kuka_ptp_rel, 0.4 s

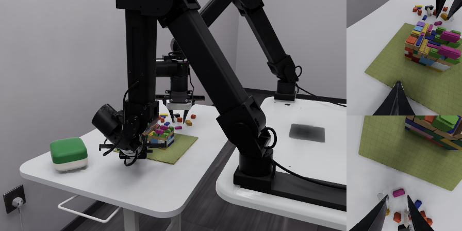R joints 35 122 77 -42 -3 -78, 314 -75 37, -2 8 -100, 92 39 1, 33. L joints -3 122 39 31 46 47, 346 155 16, 34 -75 -57, -91 -42 0, 0. Camera -72 841 409, 38 -86 -34, -91 -40 0

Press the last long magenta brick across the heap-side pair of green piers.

R: PTP_REL {A1 -0.09, A2 1.39, A3 2.56, A4 -2.81, A5 -0.64, A6 -15.42}
R: GRIP(33.4)
